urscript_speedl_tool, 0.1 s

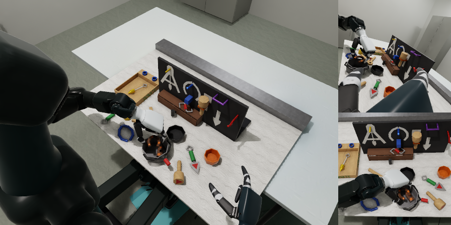R 185 684 310, -33 5 94, 87 -36 32, 95, tips -2 28 199, 4 137 199, -12 80 139, -35 88 135, -57 99 133. L -62 856 534, -6 91 -41, 99 12 11, 52, tips -17 70 179, -8 173 173, 5 111 123, 28 117 119, 51 127 115. Camera 942, 0 77 63, 100 0 0

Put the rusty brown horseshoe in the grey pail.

speedl(in_tool([0.000, 0.000, 0.000, 0.00, 0.00, 0.00]), a=5) # right
rq_move(0) # right
set_thumb([0.000, 0.000, 0.000]) # right
set_index([0.000, 0.000, 0.000]) # right
set_middle([0.000, 0.000, 0.000]) # right
set_ring([0.000, 0.000, 0.000]) # right
set_little([0.000, 0.000, 0.000]) # right
speedl(in_tool([0.021, 0.006, 0.027, -0.02, 0.03, 0.00]), a=5) # left
rq_move(238) # left
set_thumb([0.000, 0.000, 0.000]) # left
set_index([0.000, 0.000, 0.000]) # left
set_middle([0.000, 0.000, 0.000]) # left
set_ring([0.000, 0.000, 0.000]) # left
set_little([0.000, 0.000, 0.000]) # left
